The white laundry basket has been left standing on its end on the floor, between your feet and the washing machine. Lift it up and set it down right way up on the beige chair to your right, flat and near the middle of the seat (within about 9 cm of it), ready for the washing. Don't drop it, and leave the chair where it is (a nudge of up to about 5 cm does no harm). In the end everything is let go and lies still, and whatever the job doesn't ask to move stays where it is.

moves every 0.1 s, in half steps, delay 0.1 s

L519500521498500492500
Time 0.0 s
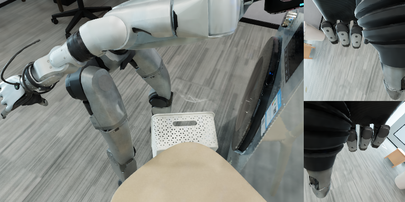C548 R420612347496590543592487537086e488558346 L456642433459560432454551573084e513579425

L538498543495500485500
L556498554492500480500
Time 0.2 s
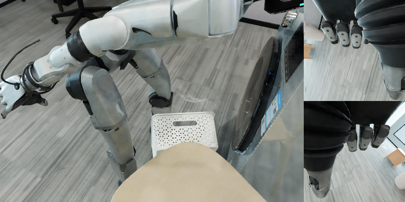C548 R420612347496590543592487537086e488558346 L457642435460561431455552572084e513578426

L562498552492500480500
L566500545493500477500
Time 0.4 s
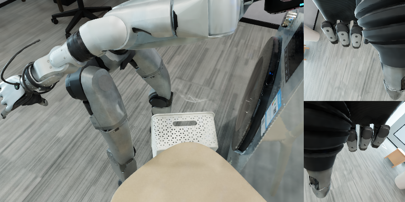C548 R420612347496590543592487537086e488558346 L462641441463561430458556572084e514575429

L569502542493500477500
L574502538493500477500
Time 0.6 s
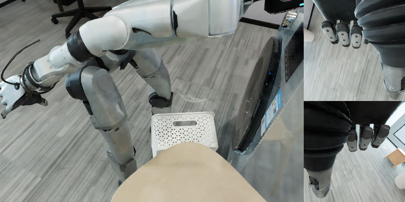C548 R420612347496590543592487537086e488558346 L467641445466562429462560570084e515573432

L576502538493502477500
L578502531495500476500
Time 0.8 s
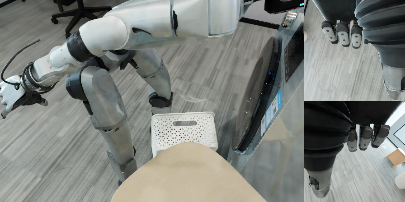C548 R420612347496590543592487537086e488558346 L473641448470563428466564569084e516570434

L581502526495500476500
L585504518495498476500
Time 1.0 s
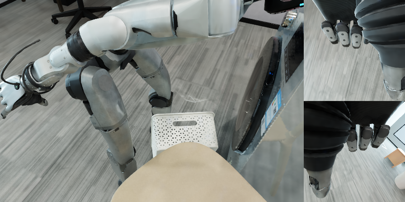C548 R420612347496590543592487537086e488558346 L480641451474563427471567568084e517568436

L585506512495498476500
L587508503495496476500
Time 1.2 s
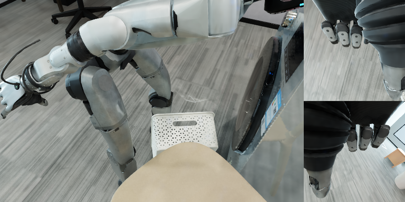C548 R420612347496590543592487537086e488558346 L487641452478564426475570567084e517566438

L588508500496496478500
L588510494494496479500
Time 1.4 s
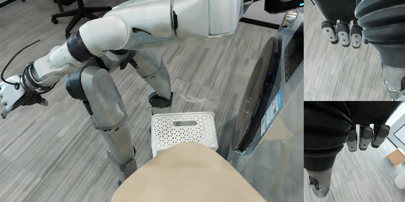C548 R420612347496590543592487537086e488558346 L492641453482564425478572566084e518564439

L587512490494496479500
L585512485494496479500
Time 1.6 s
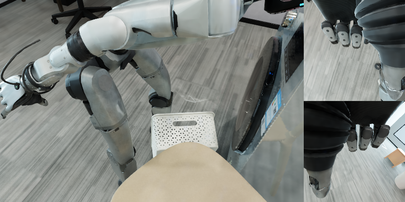C548 R420612347496590543592487537086e488558346 L500642452487563424482574564084e519562440

L585510483496496480500
L585512478497496482500
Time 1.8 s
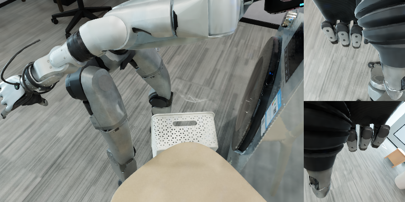C548 R420612347496590543592487537086e488558346 L507643451492562422485577563084e520561441

L586512474497496482500
L585514470497496482500
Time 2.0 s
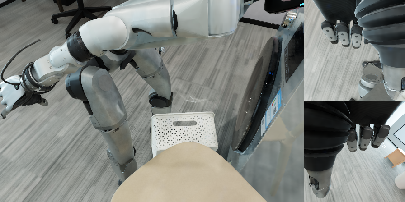C548 R420612347496590543592487537086e488558346 L514643449496562422488578562084e520560441

L582514469497496482500
L581514465497496484500
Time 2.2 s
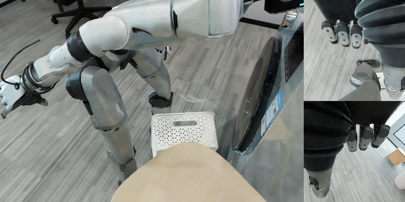C548 R420612347496590543592487537086e488558346 L519644447499561421490578561084e521560442

L583514462495496485500
L583516456495498485500
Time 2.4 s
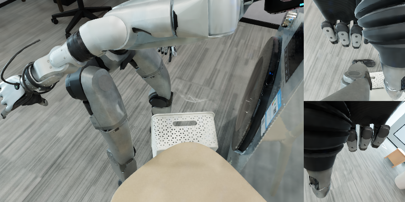C548 R420612347496590543592487537086e488558346 L526645444503561421492579561084e522561442

L582516452497498484500
L579516449497498484500
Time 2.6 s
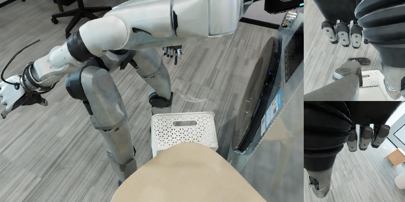C548 R420612347496590543592487537086e488558346 L530646442505560420493580560084e522562443

L576514446497498484500
L572514443497498484500
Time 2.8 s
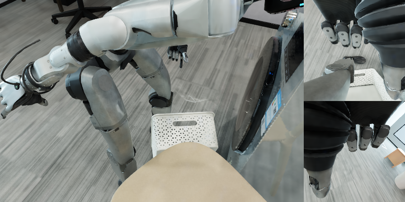C548 R420612347496590543592487537086e488558346 L536648438508560421496580560084e522564443

L569514439497498484500
L563514433496500487500
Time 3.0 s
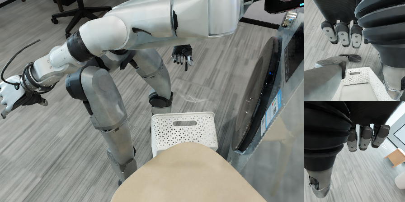C548 R420612347496590543592487537086e488558346 L541649434511560421498580560084e522566443

L557512426496500487500
L545512420497500489500
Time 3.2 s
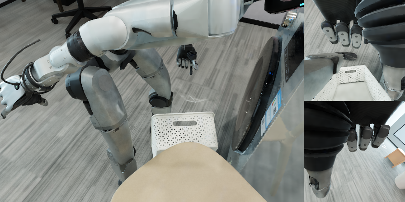C548 R420612347496590543592487537086e488558346 L547651428514559421500580560084e522571442

L537512416497498489500
L519510413497498490500
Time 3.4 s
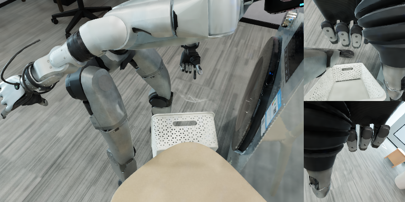C548 R420612347496590543592487537086e488558346 L550653423516559421502580560084e522573441

L509510412500500492500
L497508413500500492500
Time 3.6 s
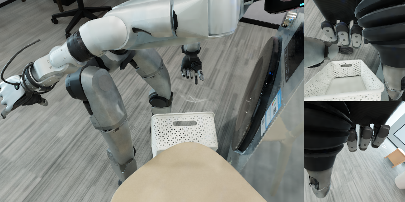C548 R420612347496590543592487537086e488558346 L550654415518559421501580560084e521578438

L488506414500500494500
L484504421500500494500
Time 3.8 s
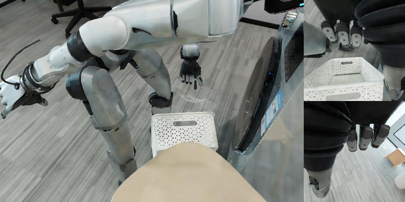C548 R420612347496590543592487537086e488558346 L549656408519559422500580560084e519580434

L488502433500500494500
L489500445498500494500
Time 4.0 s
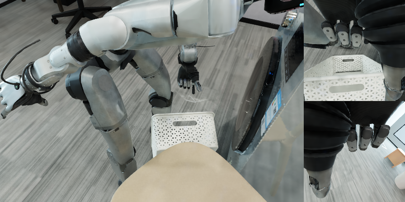C548 R420612347496590543592487537086e488558346 L546657402519560422500579561084e517582430

L500498460498502494500
L504496465498502492500
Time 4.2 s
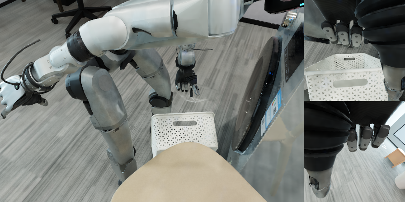C548 R420612347496590543592487537086e488558346 L544657399519560423499579561084e516582428

L505496467498500492500
L502494466498498494500
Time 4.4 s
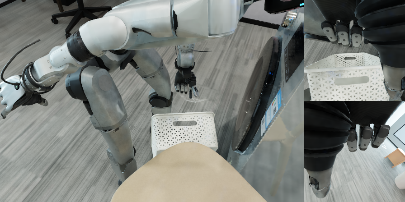C548 R420612347496590543592487537086e488558346 L543657397519561423500579562084e515582427

L505494469498500494500
L508494470496500495500
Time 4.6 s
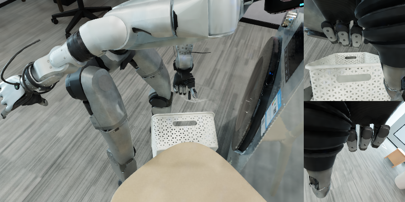C548 R420612347496590543592487537086e488558346 L542657395520561423499578562084e515582425

L508496472496500493500
L508496472496500493500
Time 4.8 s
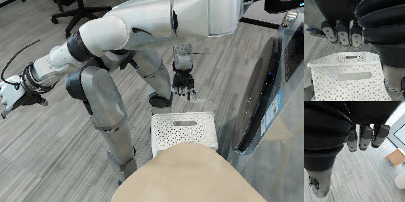C548 R420612347496590543592487537086e488558346 L541657394519561423499578562084e514582424

L508494472498500492500
L512494478498500492500
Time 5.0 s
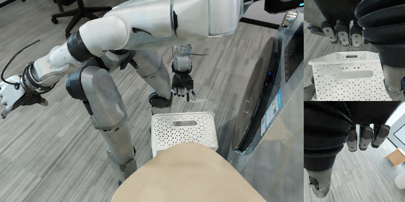C548 R420612347496590543592487537086e488558346 L540657393519561424499578562084e514582424

L515494481496500493500
L519494486496500493500
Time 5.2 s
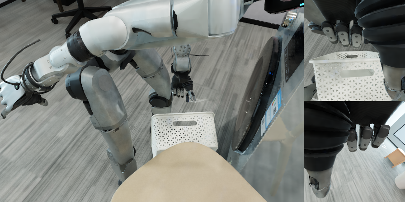C548 R420612347496590543592487537086e488558346 L539657392520562424499578563084e514582423

L519494486496500495500
L517494487496500495500
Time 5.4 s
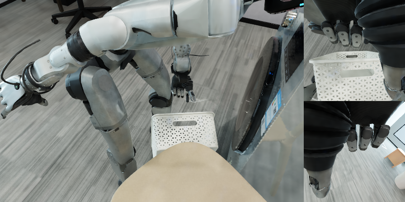C548 R420612347496590543592487537086e488558346 L539658392520562424499578563084e514582423

L519494486496500493500
L515494489496500495500
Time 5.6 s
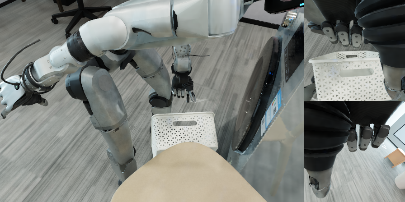C548 R420612347496590543592487537086e488558346 L540657392520561424499578563084e514583423

L510496493
L505498496
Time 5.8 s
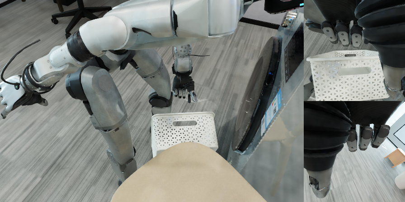C548 R420612347496590543592487537086e488558346 L541657391521560423500579562084e514583423

hold
hold
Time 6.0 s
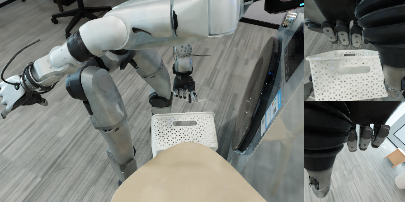C548 R420612347496590543592487537086e488558346 L542657391521560423501579562084e514583423

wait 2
L504524499495500497500
L508548498489500497500
L505568503489500499500
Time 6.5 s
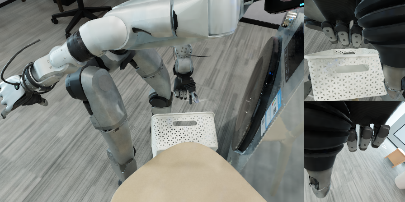C548 R420612347496590543592487537086e488558346 L543659389521558421502580559084e515585423

L498572509490498501500
L494548508495496504500
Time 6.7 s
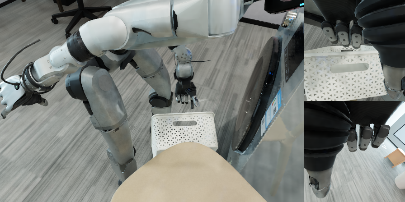C548 R420612347496590543592487537086e488558346 L544664389521554419504583556084e517589422

L493544511497498503500
L495542506
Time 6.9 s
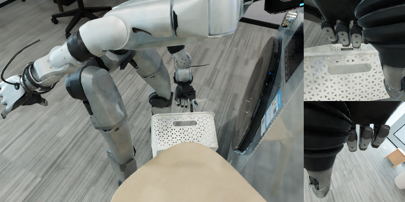C548 R420612347496590543592487537086e488558346 L544669389522553418504584554084e519592421

L497546505498498501500
L494530508
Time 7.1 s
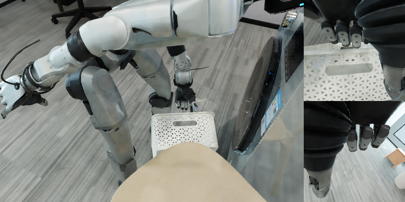C548 R420612347496590543592487537086e488558346 L545672388522551417504585553084e520594420

L493526511501498502487
L497524509502498501487
